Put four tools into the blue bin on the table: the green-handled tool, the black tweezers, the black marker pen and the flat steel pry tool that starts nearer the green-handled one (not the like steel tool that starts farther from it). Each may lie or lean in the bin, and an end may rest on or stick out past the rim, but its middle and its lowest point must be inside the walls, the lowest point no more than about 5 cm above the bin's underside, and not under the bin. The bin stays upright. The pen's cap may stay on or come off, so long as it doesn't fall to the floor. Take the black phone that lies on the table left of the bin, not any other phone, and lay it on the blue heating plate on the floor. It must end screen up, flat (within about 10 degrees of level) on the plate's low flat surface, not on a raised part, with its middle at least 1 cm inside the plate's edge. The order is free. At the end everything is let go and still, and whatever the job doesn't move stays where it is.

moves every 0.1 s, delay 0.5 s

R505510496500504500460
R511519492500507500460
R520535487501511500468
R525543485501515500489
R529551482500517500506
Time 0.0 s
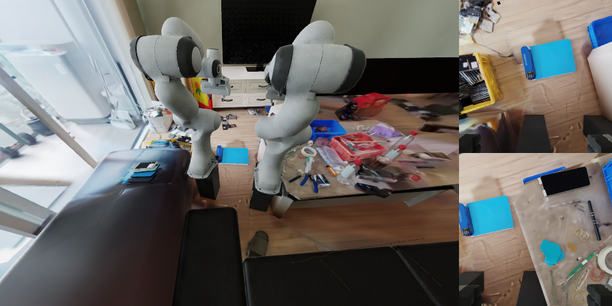C545 R585609469502600499597498478079e558524357 L479611493499600497598500478079e454523383

R530551482500517500500
R530551482501517500500
R530551482501518499500
R530552481500518499500
R530552482500517500500
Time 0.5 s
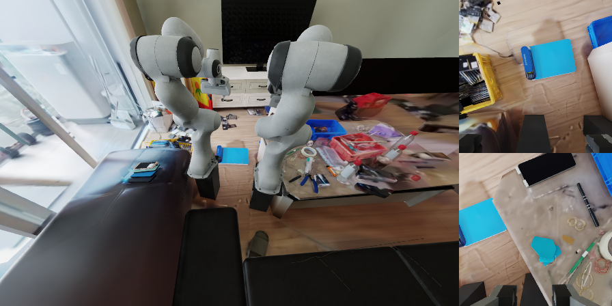C545 R593625463501600499591499458026e557523362 L479611493499600497598500478078e454523383

R530551482501517500500
R530551482501517500500
R527548484500514500500
R526545486500511500500
R519533492501507500500
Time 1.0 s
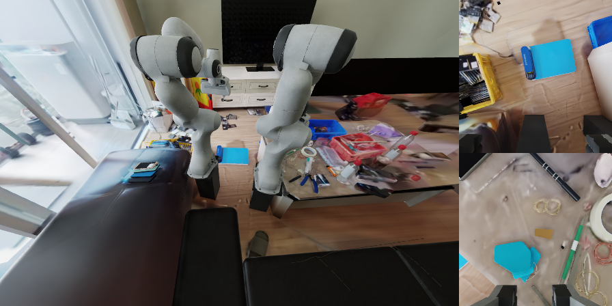C545 R609652452500600499572499430026e566518385 L479611493499600497598500478078e454523383

R514524493501505500500
R506509498
R500502501
R499499503
hold
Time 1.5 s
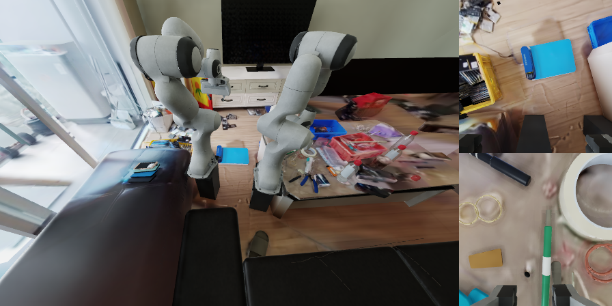C545 R622676443500600499551499414026e588524415 L479611493499600497598500478078e454523383

hold
hold
R509502505
R519503511
R515507509
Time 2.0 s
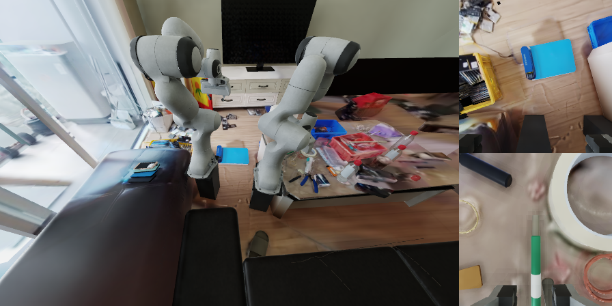C545 R625680442500600500548500412026e596529419 L479611493499600497598500478078e454523383

R505510503
R498509498
R500507500
R501506501
R501506501
R501504500500500500474
R500501500500500500474
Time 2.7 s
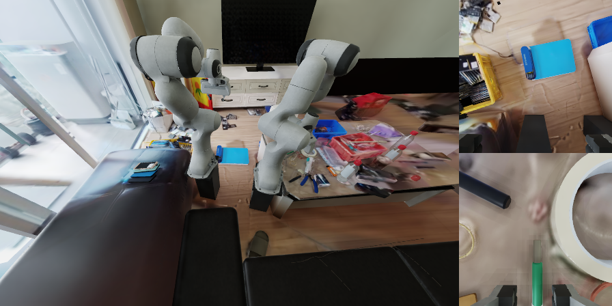C545 R629683445500600500548500412026e599531421 L479611493499600497598500478078e454523383

R500500501500500500489
R500500501500500500493
R500500501500500500493
R500500500500500500493
hold
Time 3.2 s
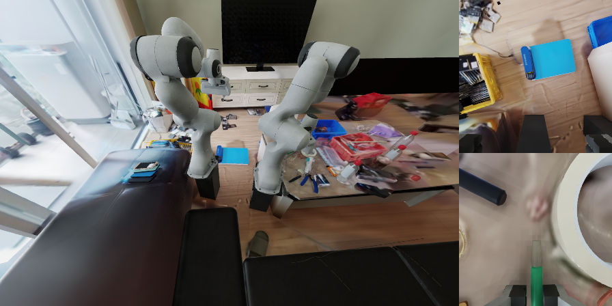C545 R630685445500600499548500412010e601533423 L479611493499600497598500478078e454523383

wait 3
R502488501
R503477503
R507458509500499500493
R509449512500498500493
R517447520500494500493
R524451525499492500493
R534462533499490500493
R536469539499487501493
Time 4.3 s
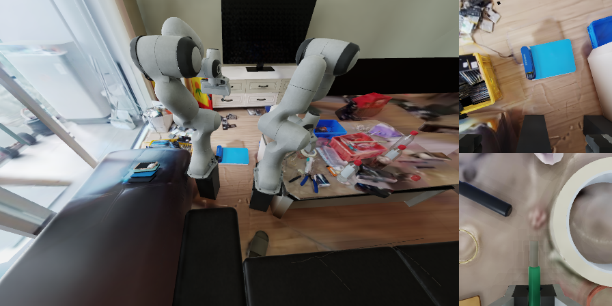C545 R631679446500600500548500412008e596529419 L479611493499600497598500478078e454523383

R535477540500487501493
R534480538500488501493
R525486527500491501493
R517490519500494501493
R507496508500497501493
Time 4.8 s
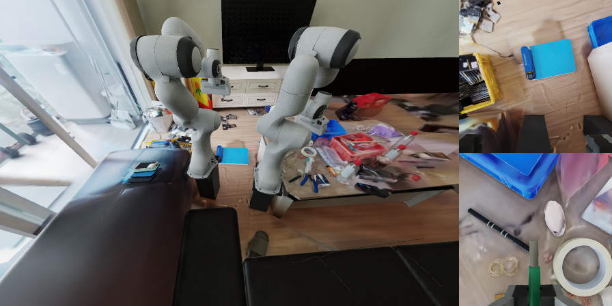C545 R643654459501600500560499420008e582520406 L479611493499600497598500478078e454523383

R502499503
R499501501
hold
hold
hold
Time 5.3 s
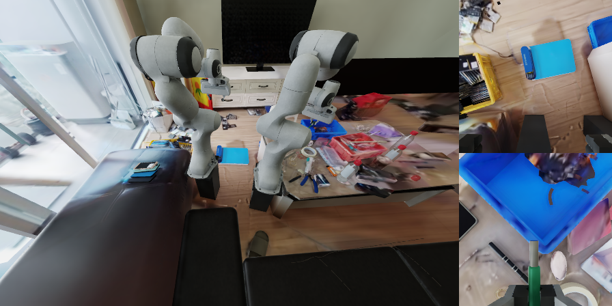C545 R656645474500600499573499431008e586523412 L479611493499600497598500478078e454523383

hold
hold
hold
hold
hold
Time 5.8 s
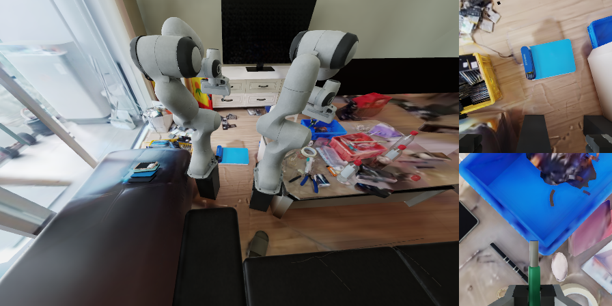C545 R656645474500600499573500432008e587523413 L479611493499600497598500478078e454523383

R511504506500499500493
R523508512
R541516522500498500493
R550519528
R556519532500498500493
R557519532500497501493
R557518532500497501493
R558519533499497501493
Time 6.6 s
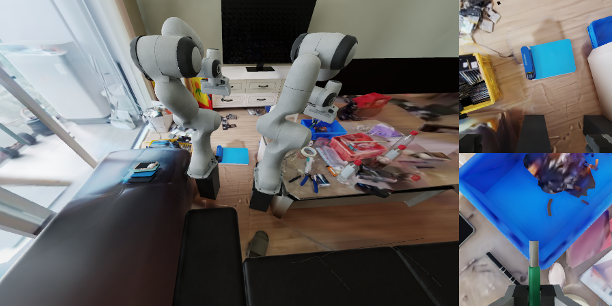C545 R663648478500600500574500433008e591527418 L479611493499600497598500478078e454523383

R556523533
R554527532500498501493
R544529524
R534528518500498500493
R516522511
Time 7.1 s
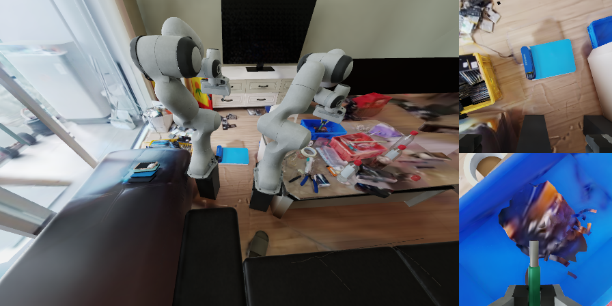C545 R692659494500600500577500436008e609546434 L479611493499600497598500478078e454523383

R506517506
R501507501499500500521
R501499501499500500521
R500497501499500500519
hold
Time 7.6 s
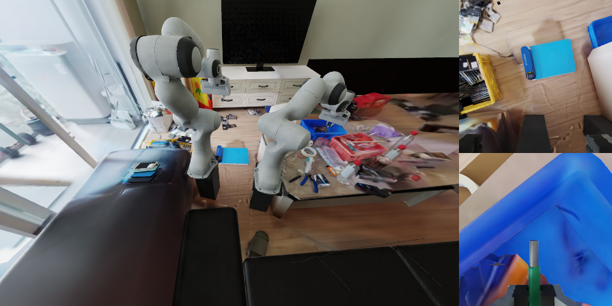C545 R714674506500600500579500439008e624574442 L479611493499600497598500478078e454523383

hold
hold
hold
hold
hold
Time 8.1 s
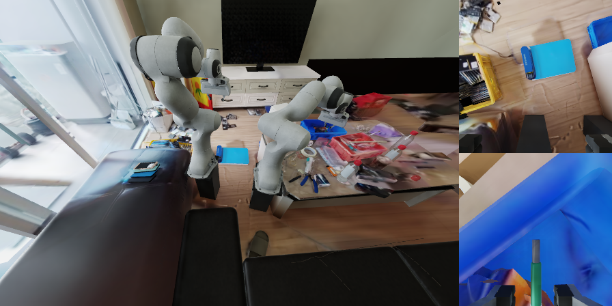C545 R714677507499600500579500439029e625579443 L479611493499600497598500478078e454523383

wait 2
R497487497
R494474495500501500500
R484457488500502500500
R476451482500503500500
R460467470500504500500
R449484463500504500500
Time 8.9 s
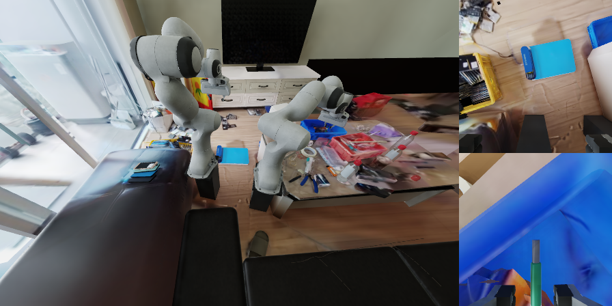C545 R714677507500600499579500439029e624577442 L479611493499600497598500478078e454523383

R444505458500504499500
R446509460501504499500
R446510459501504499500
R446509459501505499500
R446509460500505499500
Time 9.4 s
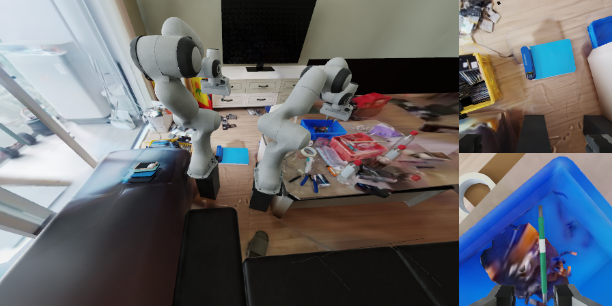C545 R703657498499600499576500435029e615554437 L479611493499600497598500478078e454523383

R446509461500504500500
R447509460500504500500
R447508460501505499500
R447508460501504499500
R446509460501504499500
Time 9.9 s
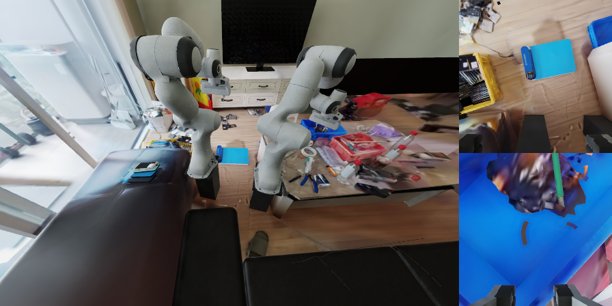C545 R674662476500600499570500429029e601535426 L479611493499600497598500478078e454523383

R447510460500505499500
R447511461500505499500
R452518466500504499500
R459525469501504499500
R473527479
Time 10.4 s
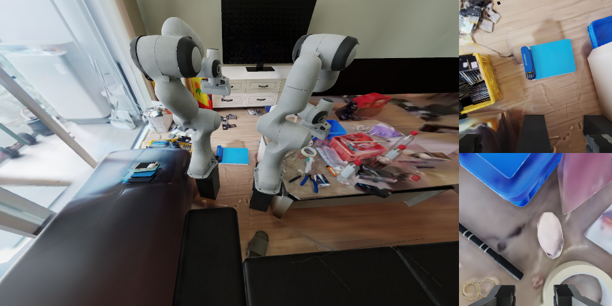C545 R647667455499600499564500423029e591525416 L479611493499600497598500478078e454523383

R483525486501502500500
R493513495
R499502500
R500497503
hold
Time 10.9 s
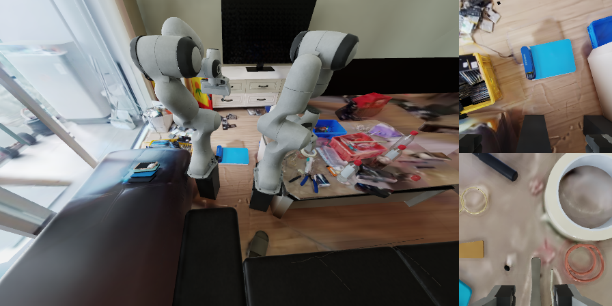C545 R623675437500600499558499419029e588524413 L479611493499600497598500478078e454523383

hold
hold
hold
R508502505
R516504510
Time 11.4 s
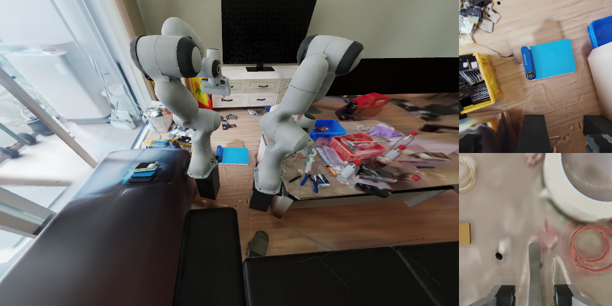C545 R620680435500600500557500418029e596527416 L479611493499600497598500478078e454523383

R520506513
R517506512
R509506506
R503508502
R500508499
R501506500
R501504501
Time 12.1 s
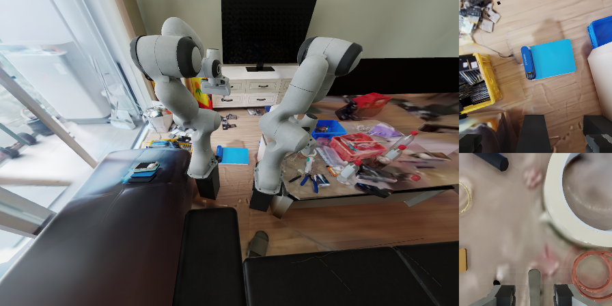C545 R625682438500600500557500418029e598529418 L479611493499600497598500478078e454523383

R501504500
R501504500
R501503501
R501502501500499500472
R501502501500499500472
